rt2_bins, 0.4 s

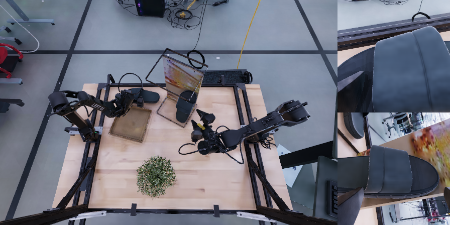R 62 -119 189, 87 46 -17, 28 -19 94, 79. L 267 238 43, 81 -20 -55, -24 -97 1, 80. Camera -251 4 931, 41 1 -91, 1 -100 -1

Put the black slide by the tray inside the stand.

0 126 128 129 128 127 129 1 129 128 128 128 129 128 0
